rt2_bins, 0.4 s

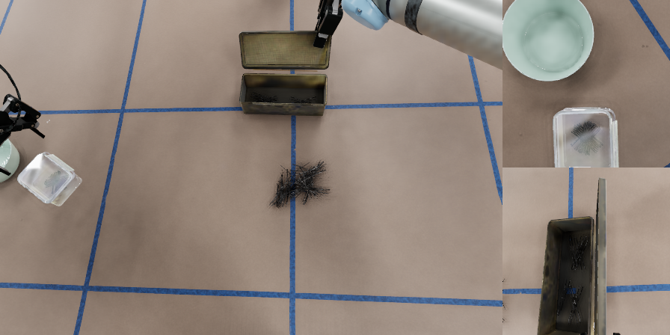R 682 -63 124, -29 25 -92, 95 -5 -31, 27. L 436 501 124, 0 0 -100, 84 -54 0, 87. Camera 160 -4 706, 38 11 -92, 3 -99 -10

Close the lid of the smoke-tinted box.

0 128 128 128 128 128 128 255 128 128 128 128 128 128 0
